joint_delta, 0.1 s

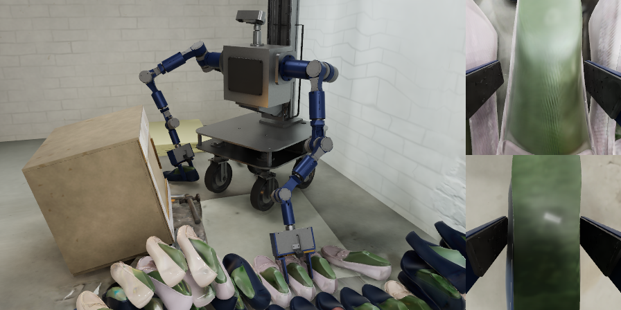R joints -34 56 -56 -87 -28 6 66, 148 -356 57, -6 42 -91, 99 14 0, 73. L joints -105 -75 119 -46 13 51 -93, 487 603 33, 26 44 -86, 86 -52 0, 86. Camera 1574 1257 960, -70 -63 -34, -67 74 0

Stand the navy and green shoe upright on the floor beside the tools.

R495518493505510513503459 L498498501508501495498500
